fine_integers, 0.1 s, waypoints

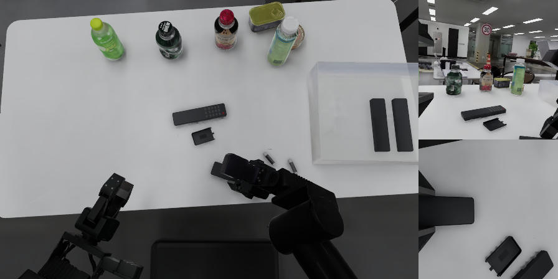R 373 -58 20, 17 47 -87, 94 -33 0, 38. L 343 202 178, 90 -42 -14, -17 -4 -98, 56. Camera 304 1 853, 20 2 -98, 1 -100 -2
37263,-5849,2018,-22676,-16022,-6069,3764,34299,20222,17775,-11473,16145,-15039,5609

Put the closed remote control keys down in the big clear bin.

38054,-7684,5267,-22717,-16139,-5943,1980,37023,18856,16248,-13072,17205,-15996,5582
